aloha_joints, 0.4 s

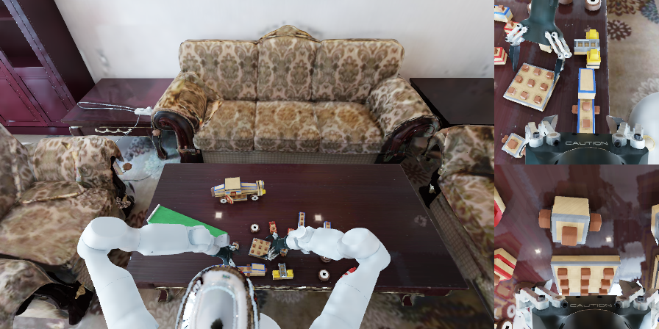R joints 26 55 -109 72 -105 -13 26, 534 -88 24, 18 69 -70, -97 25 0, 100. L joints -42 -53 105 -103 -69 16 18, 418 19 104, 5 -52 -85, -100 -7 -2, 74. Camera -81 -59 1262, 70 4 -71, 3 -100 -3
[-0.741, -0.919, 1.831, -1.794, -1.200, 0.273, 0.309, 0.74, 0.460, 0.967, -1.897, 1.261, -1.828, -0.227, 0.448, 0.99]

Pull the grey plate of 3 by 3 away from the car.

[-0.741, -0.919, 1.831, -1.794, -1.200, 0.273, 0.309, 0.74, 0.444, 0.985, -1.892, 1.243, -1.821, -0.227, 0.441, 1.00]
